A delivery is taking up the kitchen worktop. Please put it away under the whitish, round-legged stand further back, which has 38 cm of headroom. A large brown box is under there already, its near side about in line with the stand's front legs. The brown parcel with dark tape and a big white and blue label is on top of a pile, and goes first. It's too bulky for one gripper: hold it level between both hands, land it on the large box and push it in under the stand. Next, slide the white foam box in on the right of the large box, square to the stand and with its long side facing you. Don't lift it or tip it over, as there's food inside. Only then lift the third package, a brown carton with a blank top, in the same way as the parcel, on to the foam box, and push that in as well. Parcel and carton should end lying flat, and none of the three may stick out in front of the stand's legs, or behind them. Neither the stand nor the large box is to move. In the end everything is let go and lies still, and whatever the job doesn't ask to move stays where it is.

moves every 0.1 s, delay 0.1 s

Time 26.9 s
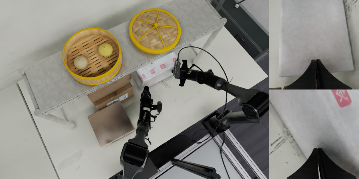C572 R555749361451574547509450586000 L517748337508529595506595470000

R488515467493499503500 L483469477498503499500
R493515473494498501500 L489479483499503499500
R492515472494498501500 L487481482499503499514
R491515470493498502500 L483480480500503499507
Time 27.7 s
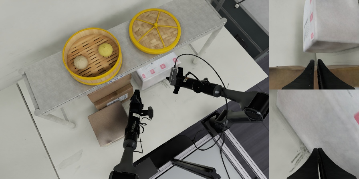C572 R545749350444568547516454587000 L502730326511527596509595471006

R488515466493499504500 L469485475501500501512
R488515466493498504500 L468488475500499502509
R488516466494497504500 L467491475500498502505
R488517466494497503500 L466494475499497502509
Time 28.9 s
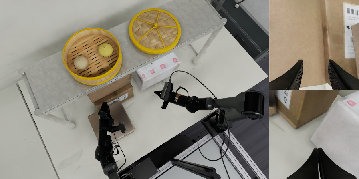C572 R528748330428553544529465589000 L464722305493527596508596473041

R498520477495499500500 L483505482497499500500
R498520476496499500500 L484507480497499500510
R496520474496499501500 L482509477496498500510
R493521469496498501500 L476511472496496500506
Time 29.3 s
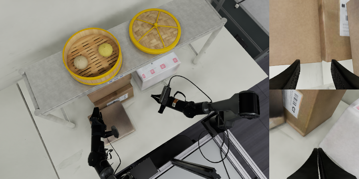C572 R523748323423547544534471589000 L454723297487530594508595471052

R492521468495499502500 L478515468495496499510
R491519468495499503500 L480518467494497498509
R490517469496499504500 L483521466494497498505
R489516469496499505500 L488525466494498497500
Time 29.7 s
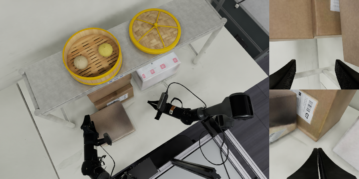C572 R518750315420542543536476590000 L445726288481534592509594467061

R489516469497499505500 L492530466493498496500
R490517470497500505500 L494533466493499495500
R491517471497500504500 L499536467493500495500
R491517472497500504500 L504538469494501494500
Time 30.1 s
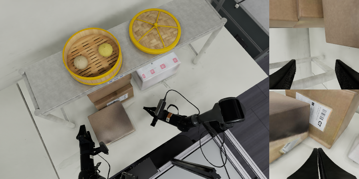C572 R512750307416532543539483590000 L440733277477540589513592462062

R492517473497499503500 L508539471495502494500
R497516480 L509528481496502495500
R499516483498499499500 L512525485497503496500
R500517484499499499500 L513524487498503495500
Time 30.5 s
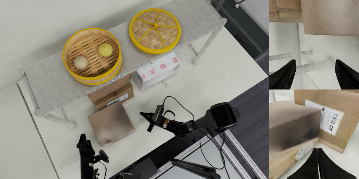C572 R507750300413525543541490590000 L439743267477546586518589457062

R499518484499499499500 L514525487499502495500
R500517485499499498500 L514522489499502495500
R501517487499499497500 L513518492500503496500
R503517489500499497500 L512515494500503496500
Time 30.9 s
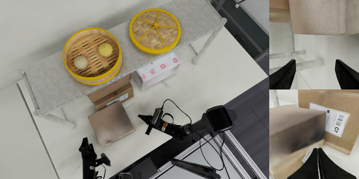C572 R505750296412521543542493590000 L441750263479548585520588456062

R504517491500499496500 L512513496500503496500
R504517491500498496500 L513512497500503496500
R504517491500498495500 L513511497500503496500
R504517491500498495500 L513511497501503496500
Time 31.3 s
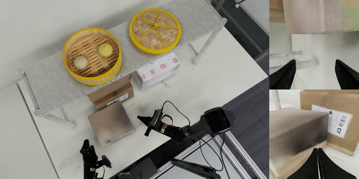C572 R504750295412519543543494590000 L442752261480548585521587456062

R504517490500498495500 L513510498501502496500
R505518492500499495500 L512507499501502497500
R506518494500499494500 L511505501501502497500
R506517495500499494500 L509503502501502497500
